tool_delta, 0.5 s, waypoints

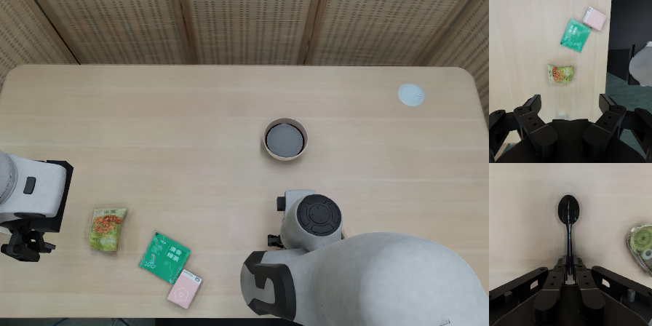R 118 868 124, 0 100 0, 100 0 1, 7. L -316 588 127, -2 100 -1, -3 -1 -100, 85. Camera 888, 0 93 36, 100 0 0

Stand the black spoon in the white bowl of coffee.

R524495423504485508493
